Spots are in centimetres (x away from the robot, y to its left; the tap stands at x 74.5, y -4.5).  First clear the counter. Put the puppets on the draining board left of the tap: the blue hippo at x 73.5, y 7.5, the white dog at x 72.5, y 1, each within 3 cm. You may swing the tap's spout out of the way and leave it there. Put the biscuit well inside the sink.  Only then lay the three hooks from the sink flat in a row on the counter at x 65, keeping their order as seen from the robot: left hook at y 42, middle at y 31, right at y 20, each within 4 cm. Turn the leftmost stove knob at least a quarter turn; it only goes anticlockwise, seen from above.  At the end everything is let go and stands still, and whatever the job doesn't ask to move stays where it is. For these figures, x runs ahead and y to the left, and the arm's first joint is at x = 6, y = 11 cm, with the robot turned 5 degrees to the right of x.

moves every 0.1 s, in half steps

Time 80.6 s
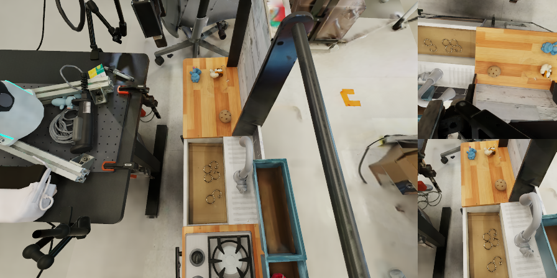C571 R471587336510599496488506599089e358474315

R505516507502494499480
R510532510503486501480
R520570525507472500484
R528602537510458500495
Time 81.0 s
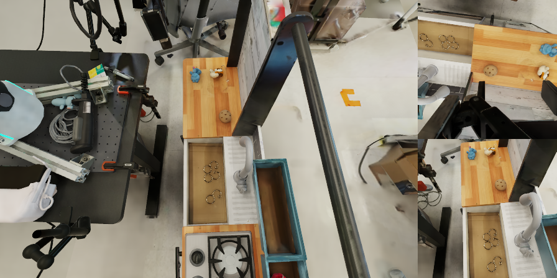C571 R473591338511599497480505598069e362475316

R532632551514448503500
R537648557517442503500
R537656564518438502500
R539656568518436502500
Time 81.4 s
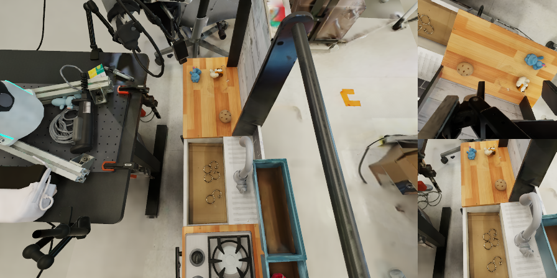C571 R476612346509599508452497588069e379479316

R538652576517436500500
R540648584516436499500
R538648590512436497500
R534648593510436493500
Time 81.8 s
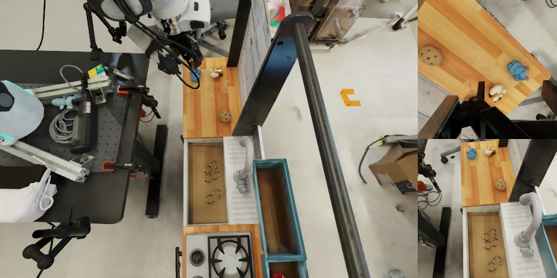C571 R478634358505599516426493567069e399489318

R530648596508438490500
R526648598507438488500
R521638597507440488500
R518630597507444488500
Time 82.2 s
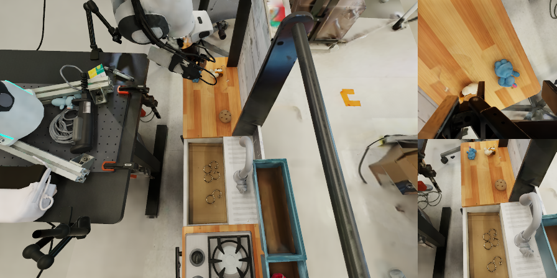C571 R479655371504598521409495541069e415504321

R516608584505452489500
R515592572505460489500
R516566555503470491500
R517546539502476492500
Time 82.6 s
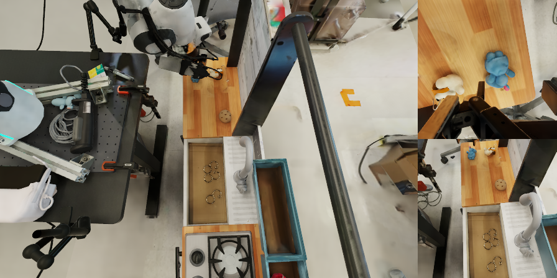C571 R478668382503597524403497523069e423516325

R517526522500484493500
R517512510499490496500
R514506503499494496500
R512504499
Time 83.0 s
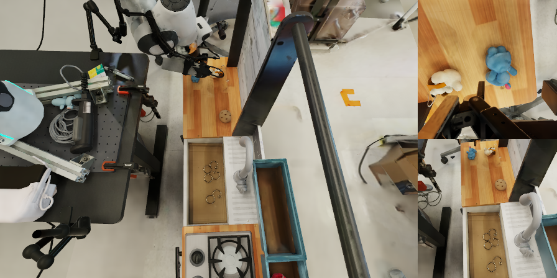C571 R479671384503597524402498519069e425519326

R509504499
R509504499
R508504497
R506504498
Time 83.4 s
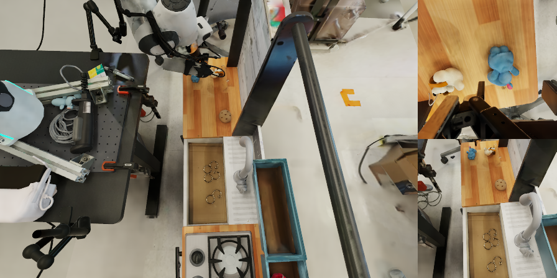C571 R480671384504597524402499518069e425519326

R503502498
hold
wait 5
R503514501500496500500
R504528502500490500500
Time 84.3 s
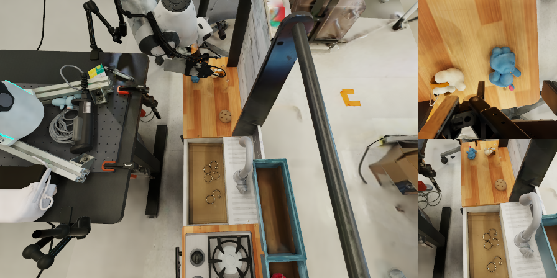C571 R481671383504597524401500516069e425520326

R505550507500492500500
R506568513501494502500
R506572515
R508568519
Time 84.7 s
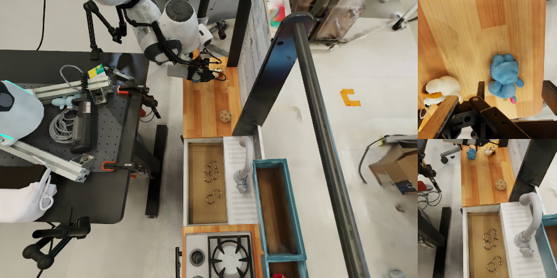C571 R480679384502597524401499513069e428526327

R509556516
R507542514
R508526512
R507514507
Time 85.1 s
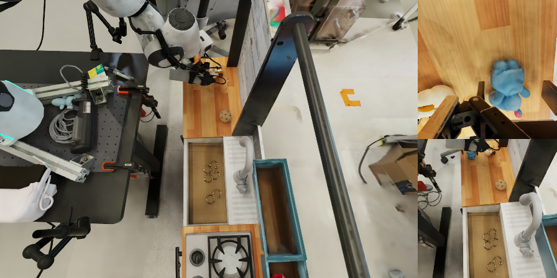C571 R481686386502597524401499513069e430532329

R505504504
R504502502
R503502501500500500460
R501502502500500500460
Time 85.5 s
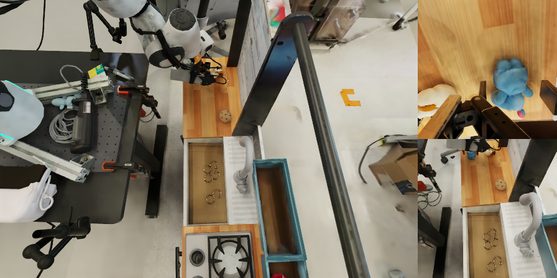C571 R482686386503597524401500513060e430533329

R500504500500500500460
R500502500500500500460
R500502500500500500460
R500502500500500500465
